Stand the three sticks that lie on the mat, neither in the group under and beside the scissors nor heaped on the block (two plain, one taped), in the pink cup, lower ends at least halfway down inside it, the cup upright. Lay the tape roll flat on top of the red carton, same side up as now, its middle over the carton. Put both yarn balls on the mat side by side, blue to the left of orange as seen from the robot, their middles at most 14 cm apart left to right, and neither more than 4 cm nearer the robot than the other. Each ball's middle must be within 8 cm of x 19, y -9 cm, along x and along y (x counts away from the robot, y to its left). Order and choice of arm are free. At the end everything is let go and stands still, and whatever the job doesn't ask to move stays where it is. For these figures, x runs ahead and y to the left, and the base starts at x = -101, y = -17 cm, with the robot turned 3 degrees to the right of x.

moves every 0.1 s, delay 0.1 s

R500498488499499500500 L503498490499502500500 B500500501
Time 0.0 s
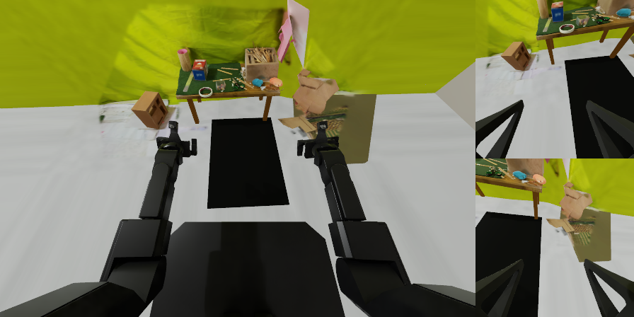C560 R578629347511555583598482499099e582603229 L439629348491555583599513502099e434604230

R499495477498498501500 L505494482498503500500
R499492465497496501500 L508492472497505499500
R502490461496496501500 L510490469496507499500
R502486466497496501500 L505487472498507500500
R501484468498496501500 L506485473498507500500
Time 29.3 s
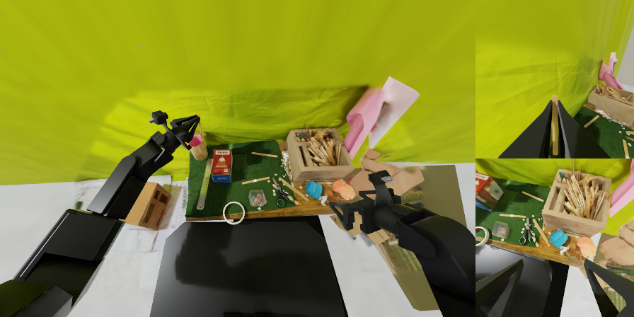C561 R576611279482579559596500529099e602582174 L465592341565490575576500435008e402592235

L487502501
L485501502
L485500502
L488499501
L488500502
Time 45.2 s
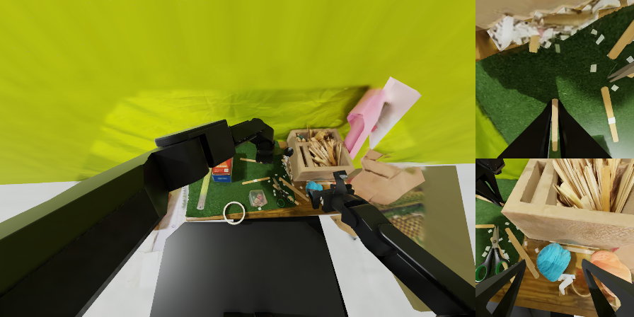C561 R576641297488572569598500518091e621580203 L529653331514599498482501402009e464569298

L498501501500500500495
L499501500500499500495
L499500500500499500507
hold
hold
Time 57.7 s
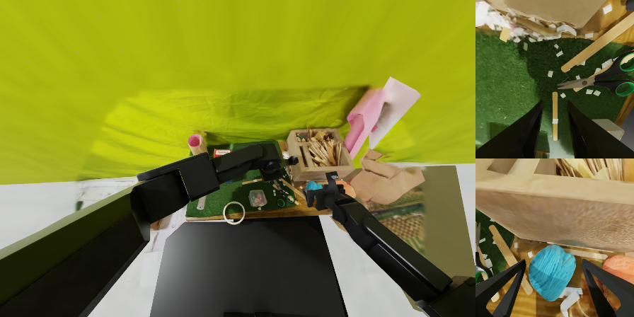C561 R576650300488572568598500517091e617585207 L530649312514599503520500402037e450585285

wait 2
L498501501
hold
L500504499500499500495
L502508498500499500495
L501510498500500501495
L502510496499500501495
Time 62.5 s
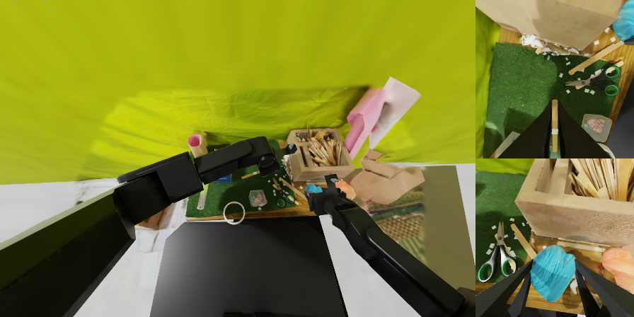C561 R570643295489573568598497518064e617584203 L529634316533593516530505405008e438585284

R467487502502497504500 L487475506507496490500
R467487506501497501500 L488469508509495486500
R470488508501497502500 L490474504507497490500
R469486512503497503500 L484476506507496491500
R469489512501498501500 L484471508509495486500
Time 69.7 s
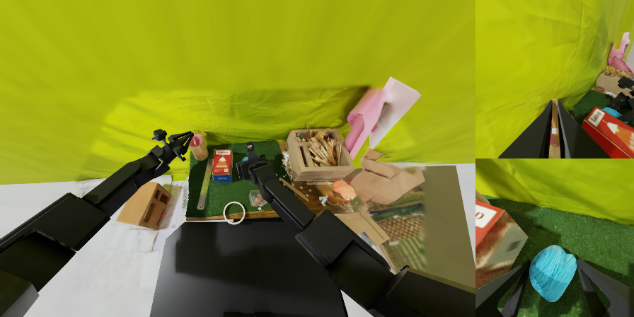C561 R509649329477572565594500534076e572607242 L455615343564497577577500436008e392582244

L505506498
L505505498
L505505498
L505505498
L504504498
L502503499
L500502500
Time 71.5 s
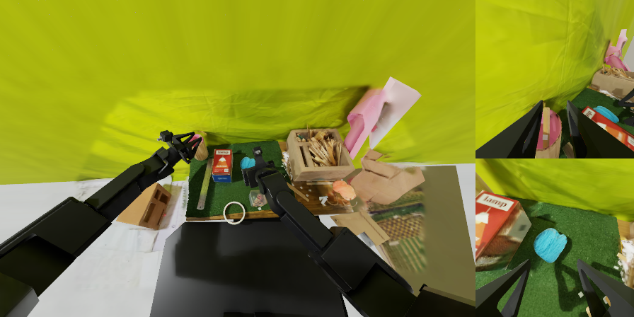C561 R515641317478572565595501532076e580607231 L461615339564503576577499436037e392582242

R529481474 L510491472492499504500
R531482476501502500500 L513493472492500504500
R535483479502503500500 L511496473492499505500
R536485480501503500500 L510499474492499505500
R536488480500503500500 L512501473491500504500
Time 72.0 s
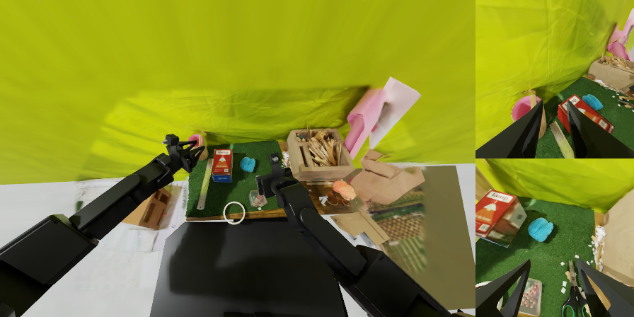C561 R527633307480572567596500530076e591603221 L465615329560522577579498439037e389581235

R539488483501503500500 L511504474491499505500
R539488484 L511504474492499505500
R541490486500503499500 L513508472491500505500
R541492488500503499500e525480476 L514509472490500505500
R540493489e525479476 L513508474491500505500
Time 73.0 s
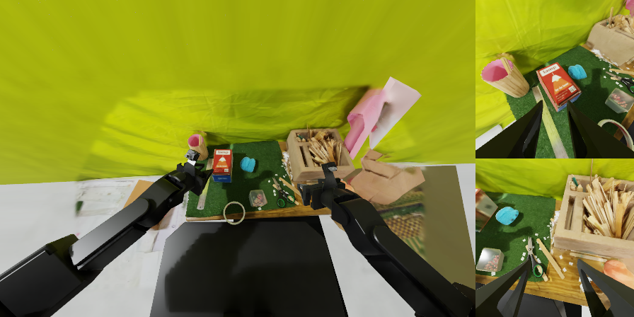C561 R562627297484571568598501522076e616585203 L472624309544558568584500446037e393586227

R545504495499503498500 L515512475490499504500
R545509495498503498500 L515512475490499504500
R547513495498503496500 L513513475490499504500
R547514496498503496500 L514513475490499504500
R546516497498503497500 L514516474491499504500
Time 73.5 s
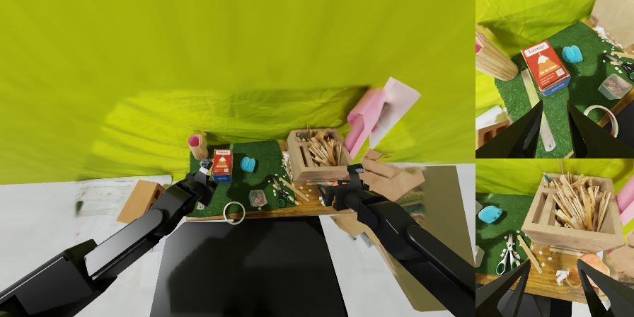C561 R579628296485570570598502520076e625574200 L477631300535573559586501449037e398590226

R547518497498502497500 L516517472491500503500
R544519497498502497500 L513519472491499503500
R533514496498502497500 L508513481495499502500
R526513496498502498500 L506513484497500501500
R523513497 L504515484
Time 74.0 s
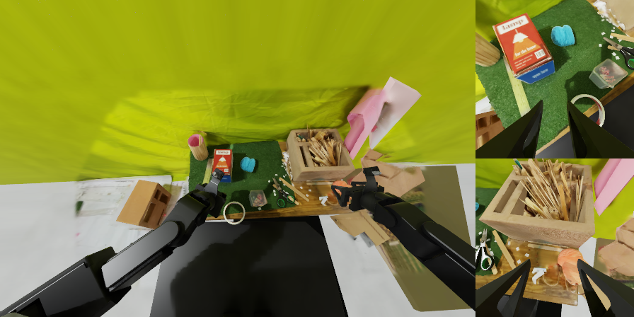C561 R593633297486570570598501518076e629568199 L483636291530580551586500450037e404595224

R527514497498501497500 L505516482497500500500
R524511498498501497500 L505514483497500500500
R520508499499502498500e501498499 L503511487
R517507499e500500498 L503510488
R516507499 L502510488
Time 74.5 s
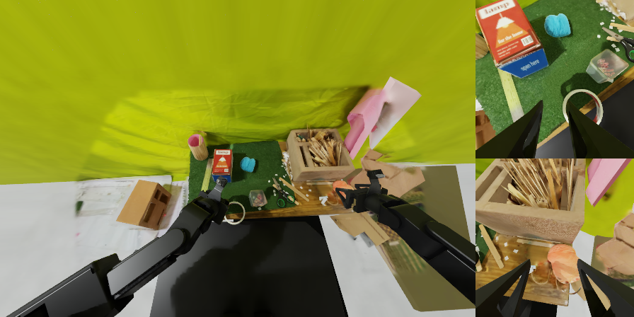C561 R600638297487571569598501518076e630566200 L485641287529581551586500449037e406596222

R513507499 L502510489
R512507499 L502509489
R512506500 L502509489
R510504501 L502507490
R508502501 L500506492
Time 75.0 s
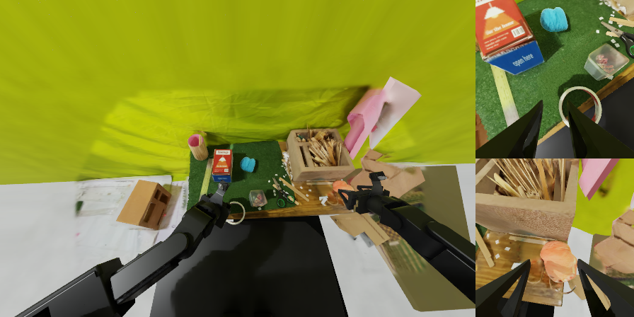C561 R603641296487571569598500518076e630566200 L486643285529581550586500449037e407597220

R506500501 L500504494
R505500501 L499504494
R505500501 L500503494
R505500501 L499503494
R505499501 L500502495
R503499501 L500501498e503502495
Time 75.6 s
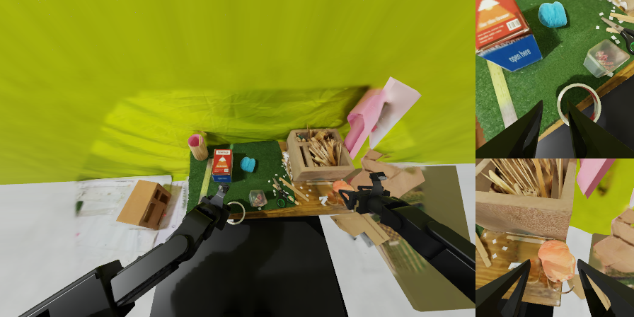C561 R604641296488572569599500517076e630566200 L486644283529582550586500449037e407597219

R502500501
hold
L497500502
L498500502
L498500501
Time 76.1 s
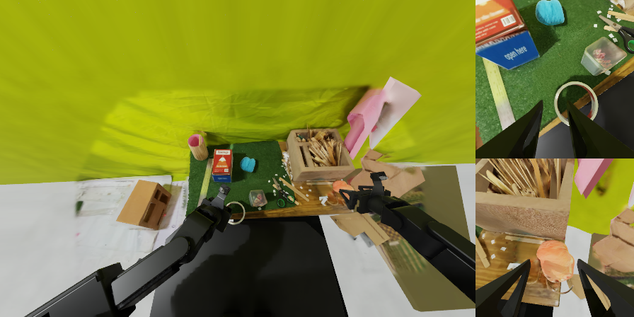C561 R605641296488571569599500517076e630566200 L487645282530582549586499449037e408597218

hold
hold
hold
hold
R500507503500499500520 L501505500
R499514505500499500520 L502509500
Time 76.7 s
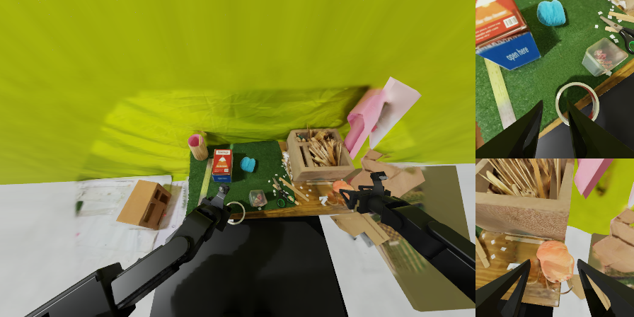C561 R605641297488571569599500517080e630567200 L486645282529582549586499450037e408597218

R500517505499501499512 L502511499
R495519500 L503509499
R493517498 L504507499
R496513500 L504506498
R496512500 L504505498
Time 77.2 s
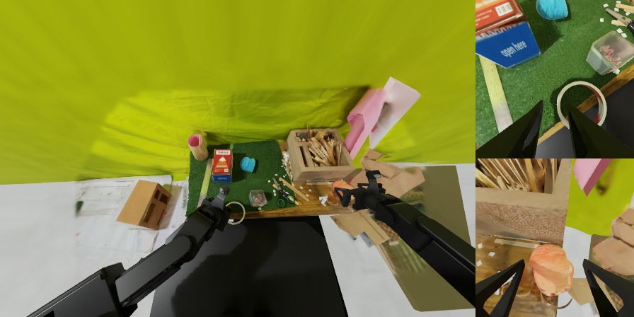C561 R606646300489571570599499516095e629570203 L486648283528582550586500450037e408598218

R495510499 L504504498
R494510498 L504505498
R494511499 L504506498
R495510499 L504505498
R495508498 L503503498
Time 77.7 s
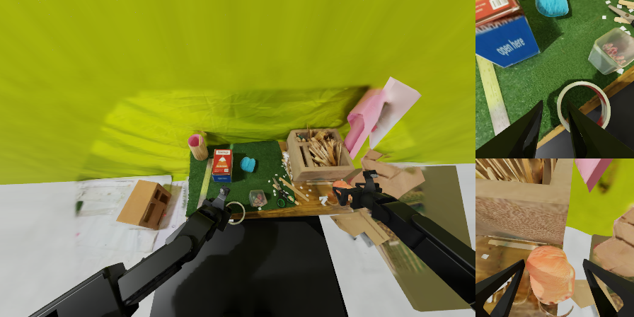C561 R606648301490571570599499516095e628572205 L486650283528582550586501450037e409598218

R495506496 L504501498
R494505497 L504501498
R494505497 L504501498
R494505497 L504501498
R496503497 L503501499
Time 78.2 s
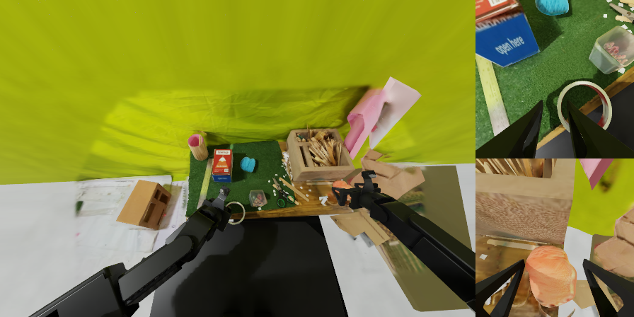C561 R605650301489571569599499516095e627573205 L486650283528582550586501450037e409598218

R498502498 L502501499
R499501499
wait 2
R499501499500500500495 L501500500500500500495
R499501499500500500495 L500500500500500500495
R499500499500499501492 L500500501500499500492
R500500499500499500492 L499500500500500500492
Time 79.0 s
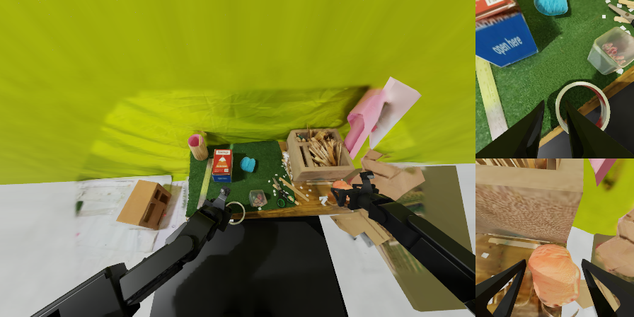C561 R604650301489571569599500517090e627573205 L487650283529582550587500450032e409598218

R503500500500500500492 L500500500500500500492
R502500500500500500492 L499500500500500501492
R502501499499500500492 L499500500500500500492
R501501499499500500492 L500500500500500500492
R501500500500500500492 L499500500500500500493
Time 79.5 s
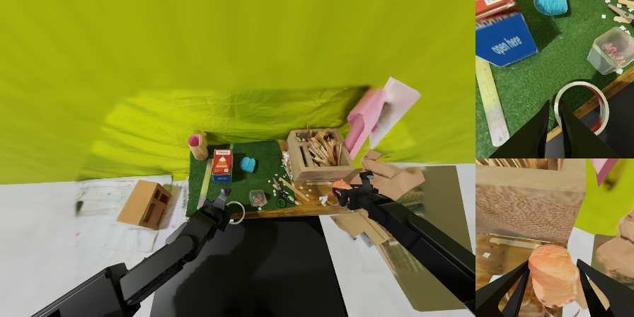C561 R604650301488571569599500517074e627573205 L487650283529582550587500450016e409598218

R501500500500500500492 L500500500500500500494
R501500500500500500492 L499500500500500500495
R501500500500500500495 L500500500500500500495
R501500500500500500495 L500500500500500500495
R501500500500500500506 L500500500500500500495
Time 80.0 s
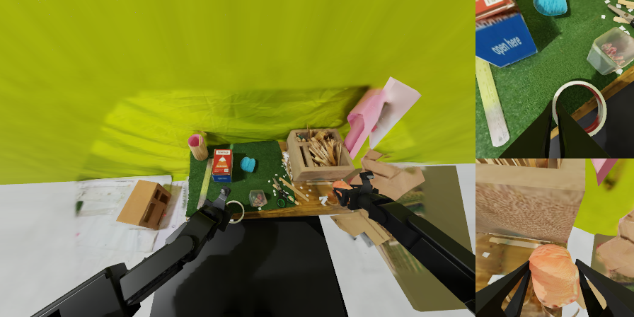C561 R604650301488571569599500517070e627573205 L487650283529582550586500450008e409598218

L499500500500500500506
R489492496 L499494503
R478484493 L498488505
R463476491 L498482509
R458473492502498502500 L498477513
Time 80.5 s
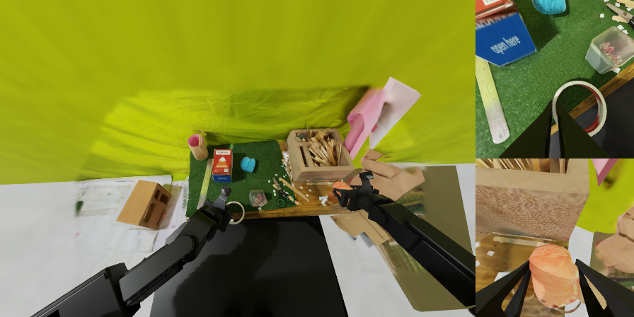C561 R602648299491573568599499515070e627573204 L487649282529583548586499450008e409598218

R456472494503498502500 L495475519
R468479497503498502500 L495481517503500500500
R462476496502498503500 L494478519
R455472493 L492473522
R442469494503498504500 L491468529504499500500
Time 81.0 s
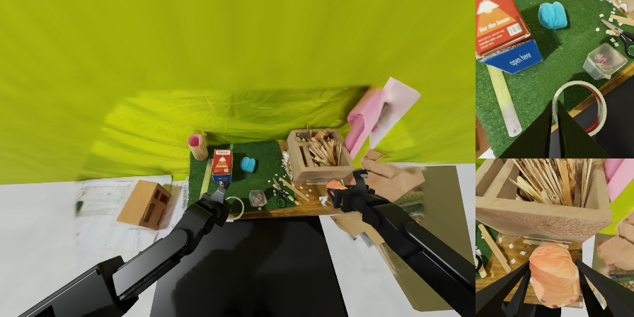C561 R590639296492573567599497515070e625574200 L486642286529584546586498449008e408597221

R445472496503498504500 L493471529504499499500
R454475499503498503500 L494477523
R469481502503498503500 L494484517
R469480507504499503500e483518502 L493484520503500500500
R466480508503500501500e477523505 L494484520
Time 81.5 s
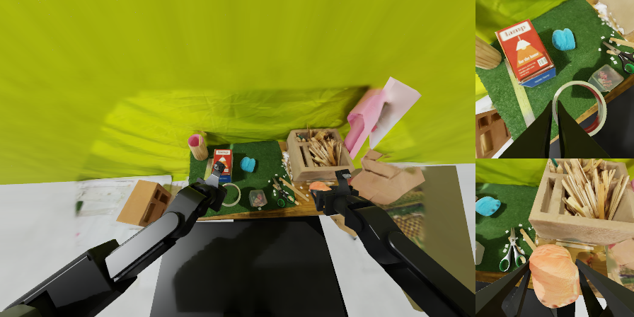C561 R572632293490574567599498517070e618582198 L483633294530583547587498450008e406596228

R453477509503499504500 L491480527503499501500
R467480508504499503500 L493484521504499500500
R471484512504499502500 L495487520503500500500
R467489513 L493490521
R456487518503499503500 L491486530
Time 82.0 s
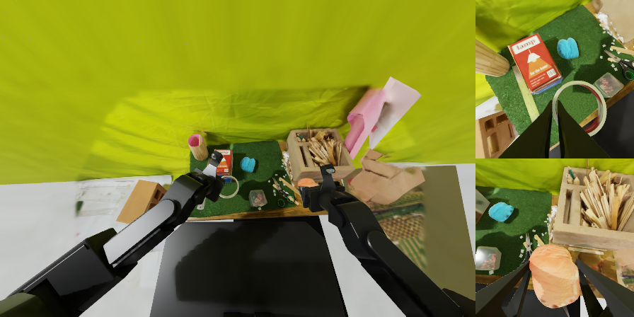C561 R558628295490574567599497517070e609590202 L482628301530583547586497449008e405595233

R461493522503500503500 L488490532503499501500
R465501524502500502500 L489496529
R469508526 L488499529
R473513527 L489500530
R477517528 L490501530e503499513
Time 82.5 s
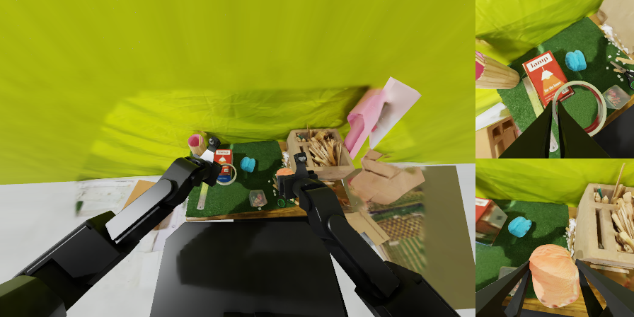C561 R541628305488572568598500518070e595601213 L479626312531582548586498449008e404593240

R481520529 L491504527e504500512
R487512519 L493502519
R490513519 L497501516
R490518523 L500501516
R488522529 L499503518
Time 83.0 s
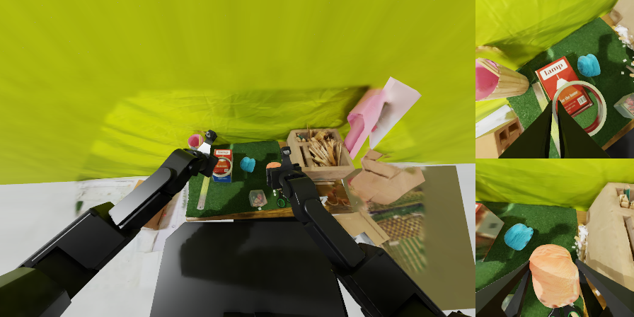C561 R535636316489572569599499517070e587605221 L475628320529583548586500449008e404592244

R490514520 L499500514
R493513515e487504510 L499501512
R493513514e487504508 L500501511
R494512517 L499500512
R499507518 L500499511
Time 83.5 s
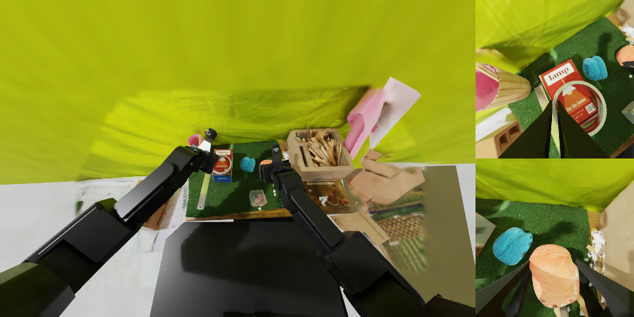C561 R531645323488573568598499519070e582607228 L475631324528583548586500449008e405592246

R500505514 L500499511
R498504511 L500499510
R497503510 L501498509
R497502511 L501498509
R498499509 L502497508
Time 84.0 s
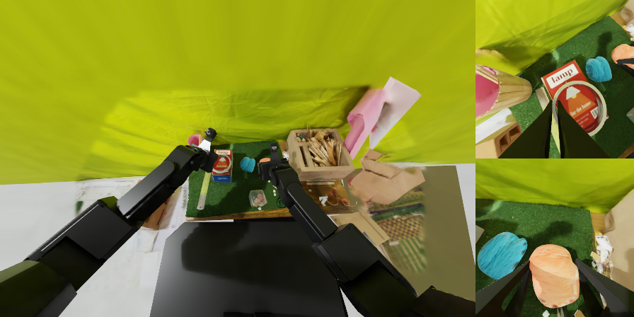C561 R531649327489573568598499518070e580607232 L474632325528583548586500450008e405592247

R498500508 L501498509
R498501509 L501498509
R498501508 L501498509
R499499506 L501498507
R499499504 L501497506
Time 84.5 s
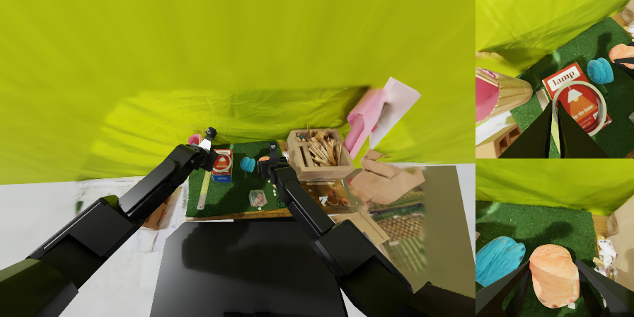C561 R531650330488572568598499518070e579607233 L474633327528583549586500449008e406592248

R499499504 L501497505
R499498504 L501497505
R499498503 L501497505
R499498502 L501497505
R499499502 L501498503
R499499502 L500499502
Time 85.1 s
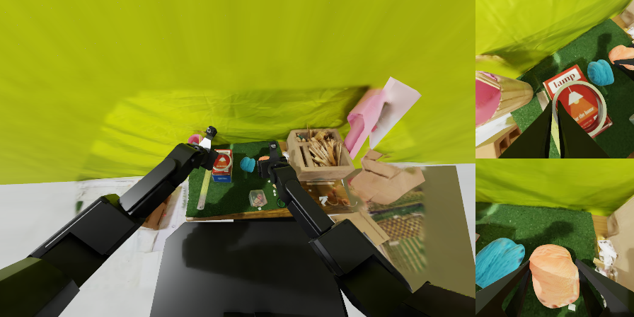C561 R531650330488572568598499518070e579607234 L475632328528582549586500450008e406592248

hold
hold
hold
hold
R500500500500500500514 L500500500500500500525
R500500500500500500514 L500500500500500500525
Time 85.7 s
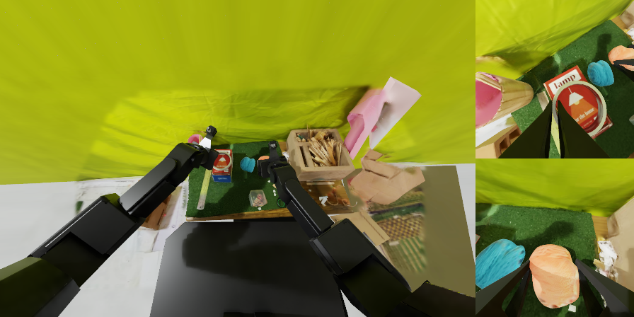C561 R530649331488572568598499517071e579607234 L474632328528582549586500450012e406592249

R500500500501500500510 L500500500500500500517
hold
hold
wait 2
R500492497 L499491498
R500483496 L498483497
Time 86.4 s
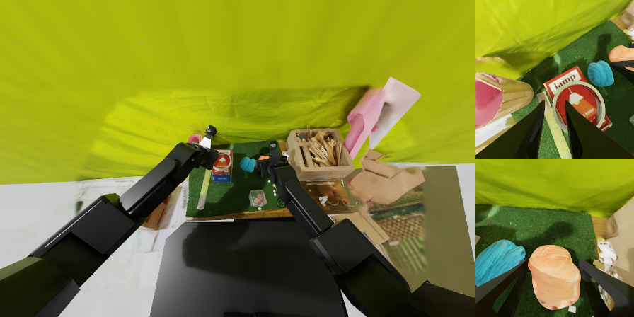C561 R531649331489572568598499517082e579607234 L474632328528583549586500450031e406592249

R500467492 L496469493
R501458487 L494461488
R504460481 L490461485
R503465479 L489466483
R502471483 L492476484
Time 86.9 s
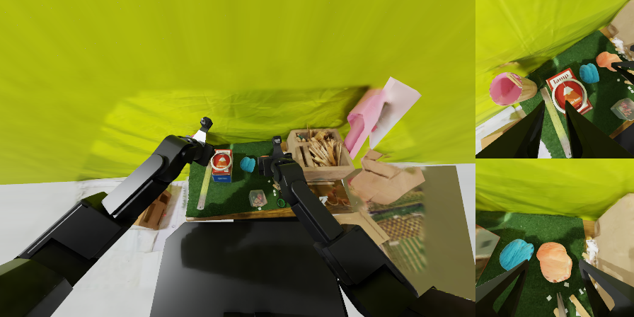C561 R531636326489573568599500516082e581607231 L473618324529582549587499450031e403590248

R501476486 L494483484
R502486491 L496494488
R501493494 L497499492
R501497496 L497503494
R501498496 L497503494
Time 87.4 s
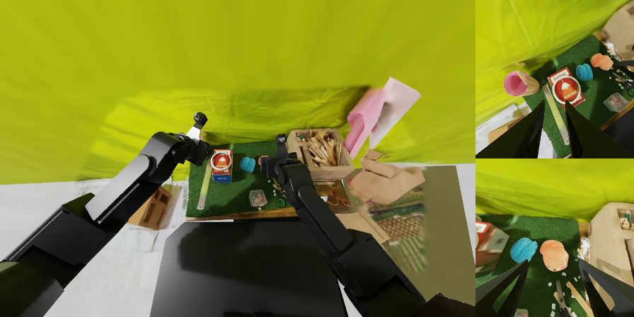C561 R532630322488572569599500517082e583606228 L471611321530581550586499449031e400588246

R501497496 L497503494
R501497496 L497503494
R500499497 L498503496
R499500498 L500501498
hold
hold
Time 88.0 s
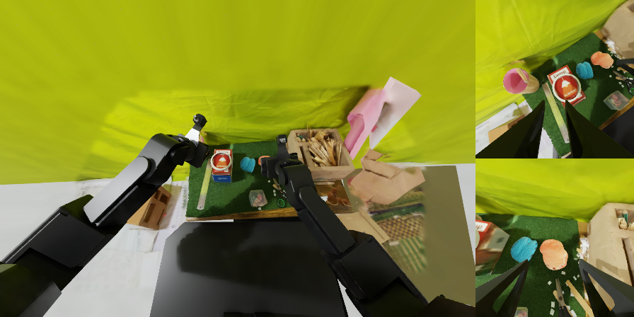C561 R532629322488571569599500517082e583606227 L471612320530582549586499449031e399587245

hold
hold
hold
hold
hold
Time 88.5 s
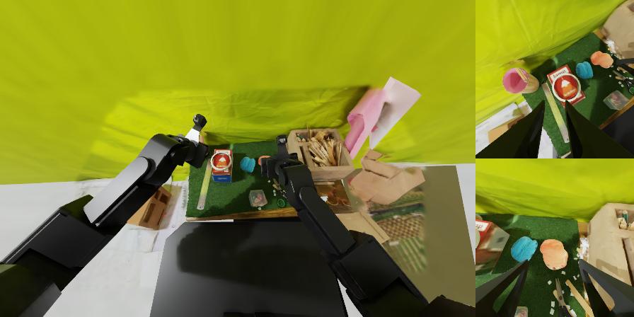C561 R532629322488571569599500517082e583606227 L471612320530582549586499449031e399588245

hold
hold
hold
hold
hold
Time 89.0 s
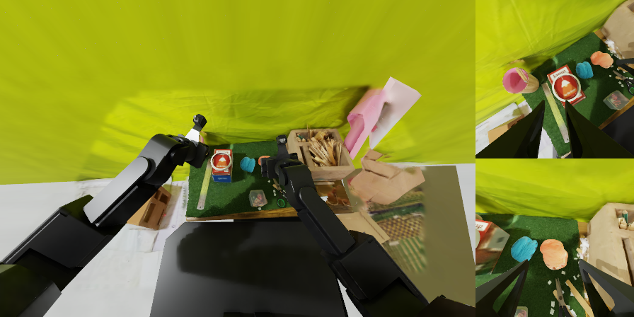C561 R532629321488571569599500517082e583606227 L471612320530582549586499449031e399588245

done
